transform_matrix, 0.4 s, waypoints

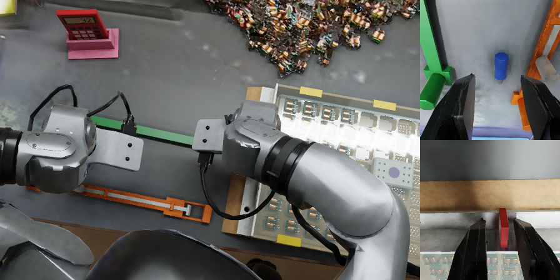R 251 16 30, 1 -11 -99, 96 28 -3, 24. L 125 258 46, -6 18 -98, -94 -35 -1, 39. Camera 100 17 724, 20 11 -97, 47 -88 0
right matrix: -0.286 0.958 0.005 0.251 0.953 0.285 -0.105 0.016 -0.102 -0.025 -0.994 0.030; gripper: 0.024
left matrix: 0.348 -0.936 -0.058 0.125 -0.919 -0.353 0.176 0.258 -0.185 -0.008 -0.983 0.046; gripper: 0.039

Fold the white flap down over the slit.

right matrix: -0.289 0.957 0.026 0.253 0.951 0.290 -0.109 0.017 -0.112 -0.007 -0.994 0.036
left matrix: 0.350 -0.934 -0.078 0.120 -0.915 -0.358 0.187 0.262 -0.202 0.006 -0.979 0.044; gripper: 0.040
